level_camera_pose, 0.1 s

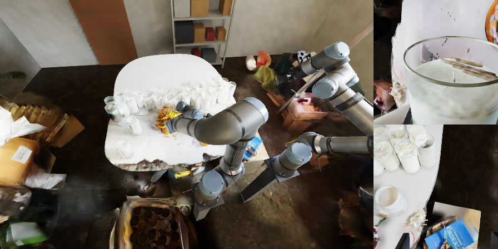R 585 590 786, -17 87 46, 95 2 32, 88. L 168 917 714, 67 73 12, -74 67 -1, 80. Camera 1023, 0 79 61, 100 0 0
R646647446483587546595502532088 L542729429567573512426567499080

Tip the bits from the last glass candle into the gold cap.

L539729427562577512422561516040
